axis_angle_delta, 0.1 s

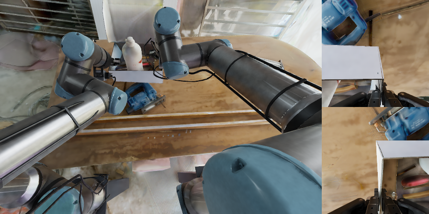R 580 -87 208, 38 -4 -93, 12 99 0, 7. L 574 166 201, 53 -5 -85, 9 100 0, 5. Camera 78 -9 766, 40 -7 -91, -9 -100 4

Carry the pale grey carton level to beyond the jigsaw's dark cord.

right position: 0.2 2.4 -0.1; rotation: 0.16 0.65 0.75 0.7; gripper: 0.0
left position: -0.1 2.5 -0.1; rotation: 0.40 -0.02 0.92 1.0; gripper: 0.0
